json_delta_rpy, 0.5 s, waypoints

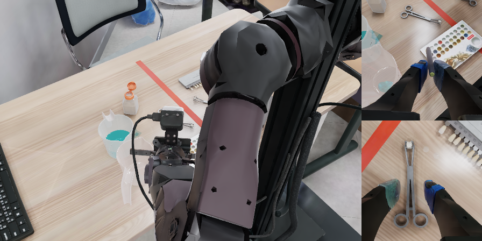R 317 -91 41, 39 32 -86, 62 -78 0, 26. L 158 156 143, 62 -52 -58, -64 -76 0, 6. Camera -241 428 748, 55 -39 -74, -58 -81 0

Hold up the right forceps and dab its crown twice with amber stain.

{"right": {"position": {"x": -2.9, "y": 2.2, "z": -27.7}, "rotation": {"roll": -0.4, "pitch": 0.5, "yaw": 0.5}, "grip": 0.06}, "left": {"position": {"x": -0.1, "y": 0.2, "z": -0.2}, "grip": 0.00}}
